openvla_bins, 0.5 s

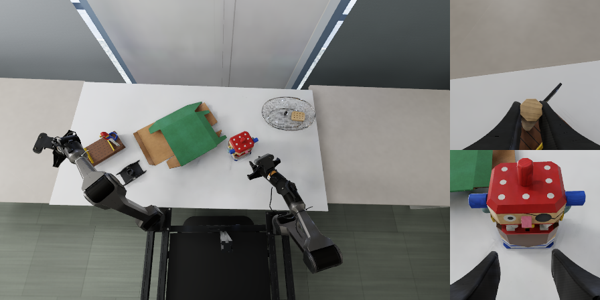R 145 53 974, -41 -42 81, 87 -45 21, 45. L -741 2 931, -71 12 70, 16 -93 32, 17. Camera 1108, 3 -32 -95

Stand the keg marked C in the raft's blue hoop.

128 128 128 128 128 128 114 114 107 135 125 151 196 0
